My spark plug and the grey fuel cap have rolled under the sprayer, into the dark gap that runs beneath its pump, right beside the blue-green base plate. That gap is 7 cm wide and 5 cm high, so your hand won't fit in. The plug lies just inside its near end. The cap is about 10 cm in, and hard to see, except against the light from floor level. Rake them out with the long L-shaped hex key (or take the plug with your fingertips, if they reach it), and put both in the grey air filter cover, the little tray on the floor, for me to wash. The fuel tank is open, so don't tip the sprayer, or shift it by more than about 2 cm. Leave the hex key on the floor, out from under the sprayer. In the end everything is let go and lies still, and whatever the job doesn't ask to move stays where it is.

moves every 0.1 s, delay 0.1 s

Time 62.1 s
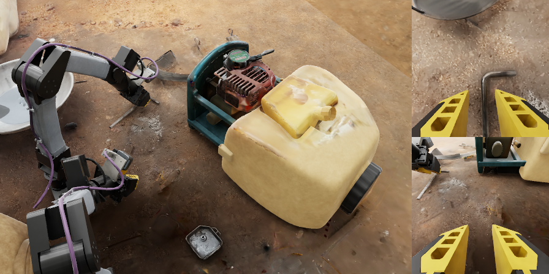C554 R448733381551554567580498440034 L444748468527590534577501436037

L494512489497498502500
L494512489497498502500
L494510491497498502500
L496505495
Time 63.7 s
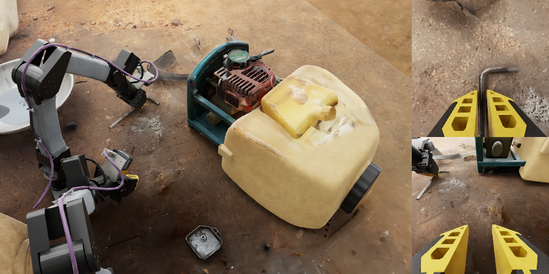C554 R448733381551554567580498440034 L443750465526592531578499437010

L514452482
L521457480504499497491
L524466477504497497491
L526472472504497497491
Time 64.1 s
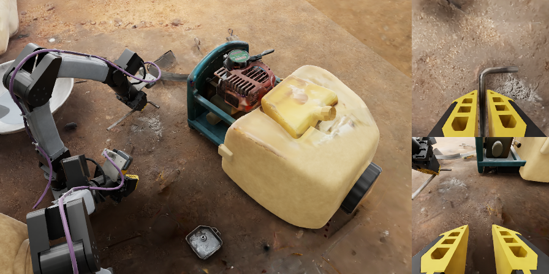C554 R448733381551554567580499440034 L446744456523593528577500436010

L525477467503497497491
L521481465502496497491
L519483466502495497491
L520483466503494497491
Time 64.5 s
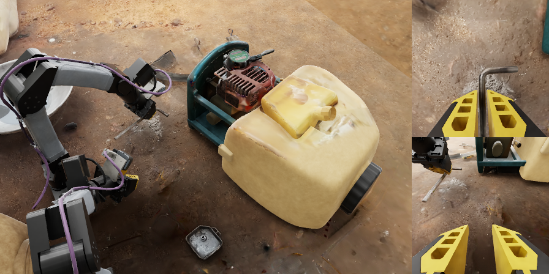C554 R448733381551554567580499440034 L454742444523593528576501435010

L521482466503494497491
L521482467503494496491
L520482467503494496491
L520482468503494496491
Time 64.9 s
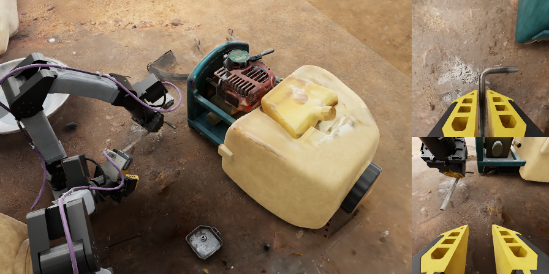C554 R448733381551554567580499440034 L461742431523593529576501435010

L520482467502494496491
L521482468502494496491
L521482471502494496491
L520482479502494496491
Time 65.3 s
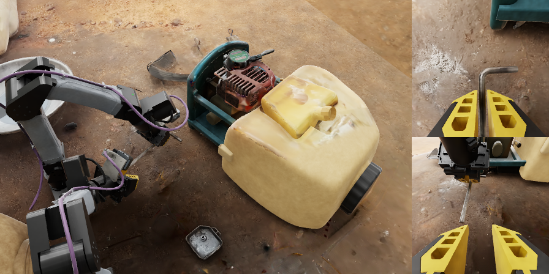C554 R448733381551554567580499440034 L466742417522593529577502436010

R504505505 L517482492502494496491
R507509509 L512483502503495497491
R510512512 L510483506503496497491
R509509509 L510483506503497497491
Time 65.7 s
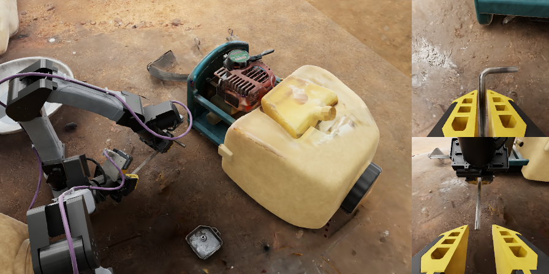C554 R447734382551554567580499440034 L469742413522593530579501439010

R509506509 L511483505502498497491
R507504509 L511483504502499497491
R509506509 L510486504502500497491
R509506508 L504492502
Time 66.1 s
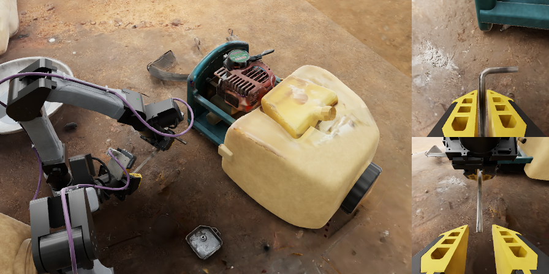C554 R449737385550555567580499440034 L471738414523592532580501440010

R508505509 L501497500
R508505509 L500498500
R507503508 L501498500
R506501506 L502498500
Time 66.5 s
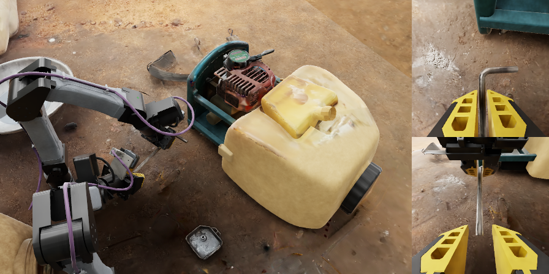C554 R451739386550555567580498441034 L471738414522592533580502440010

R504498505 L502497500
R504498504 L501498500
R505499504 L501498500
R505499504
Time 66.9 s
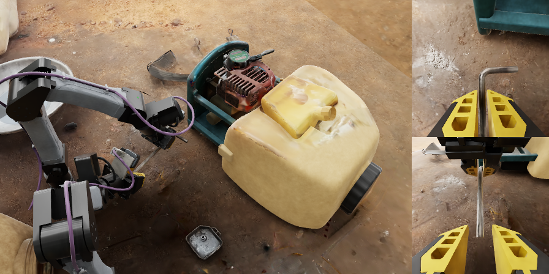C554 R451739387550554567581499441034 L471738414523592533580501440010

R504499503
R501498503
R500498503
R500498503
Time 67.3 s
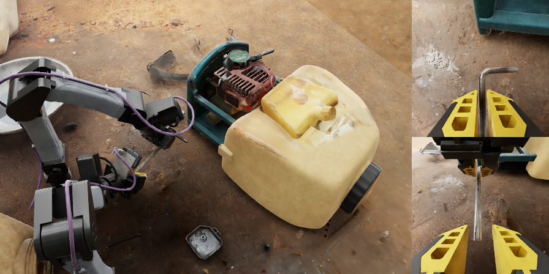C554 R452740387551555567580498440034 L471738414523592533580501440010

R500498503
R500497502
R500498502
hold
hold
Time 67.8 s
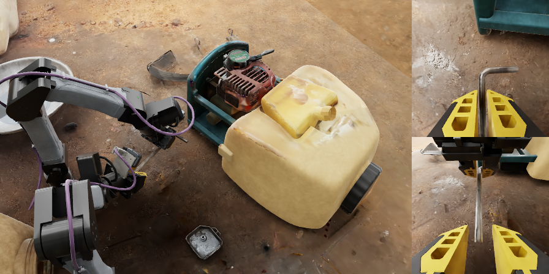C554 R452739387551554567580498440034 L471738414523592533580501440010

hold
R499497501
R498494501
R498493501
R498495499
R498498496498500500490
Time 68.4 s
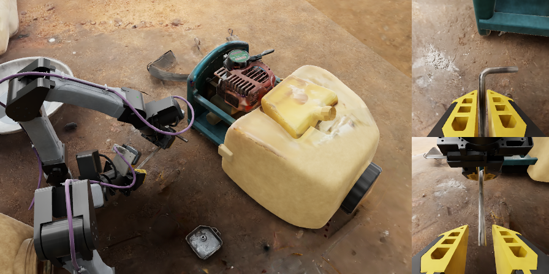C554 R452738389551553568580500440034 L471738414523592533580501440010

R499499495498500500490
R500499495498500500495
R499499495
R499499495
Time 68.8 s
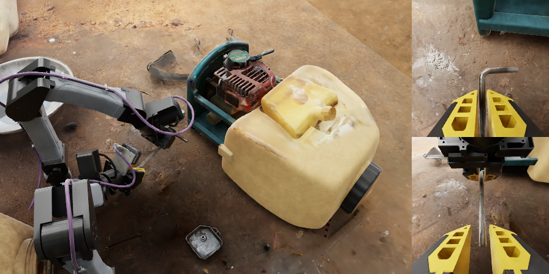C554 R452738389551553568580500440025 L471738414523592533580501440010

R499498496
R500497497500500500476
R500497499500500500476
R500498499500500500492
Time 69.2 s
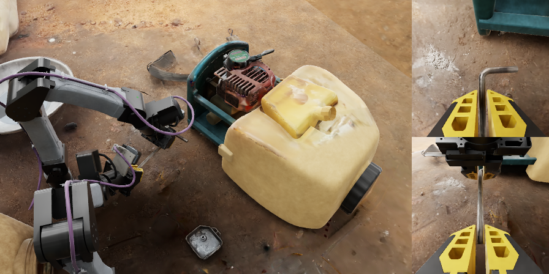C554 R452738388551555567580498440010 L471738414523592533580501440010

R500499499500500500491
R500499500500500500491
hold
hold
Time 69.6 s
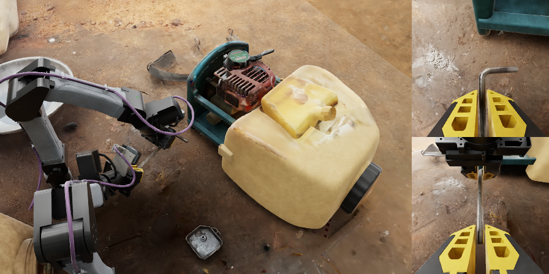C554 R452737388551555566580498440010 L471738414523592532580501440010

L500500500500500500527
L500500500500500500527
L500500501500500500520
R500496502
R500495503503501500491
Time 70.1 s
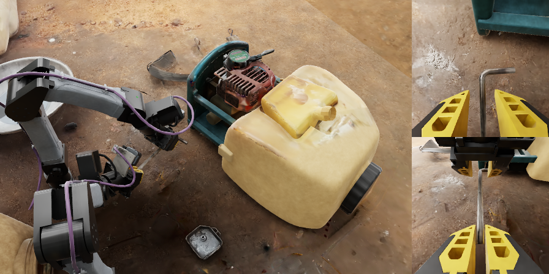C554 R452738387550556566581497441010 L471737414523592532580501440036

R500496503503501500491
R500496503
R500496503 L500488500
R500496503 L499474500
R500496502 L492462505
R500496502 L483457509
R501497502 L475463511499499504500
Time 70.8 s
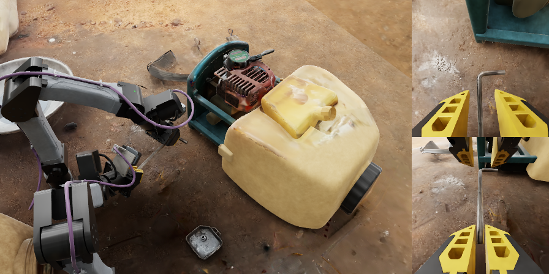C554 R452738387550556566581497441010 L473729415528590534580498440036

R500502504502503499491 L466473515498500506500
R500507506502506498491 L462480517497501507500
R499513508502508498491 L461483517496501507500
R500520508500509498491 L462484518496502506500
